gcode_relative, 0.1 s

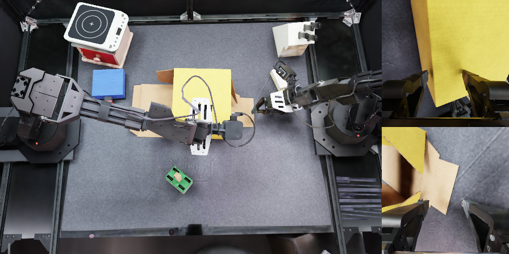R 55 -214 34, 3 63 -77, 18 -77 -62, 53. L -5 -32 125, 38 -23 -90, 92 -4 39, 54. Camera -285 9 1010, 29 0 -96, -2 -100 -1

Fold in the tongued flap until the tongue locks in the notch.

T1 G91 G1 X0.0 Y0.0 Z0.0 A-0.6 B2.6 C-2.7 S53.7
T2 G91 G1 X0.2 Y0.2 Z-0.4
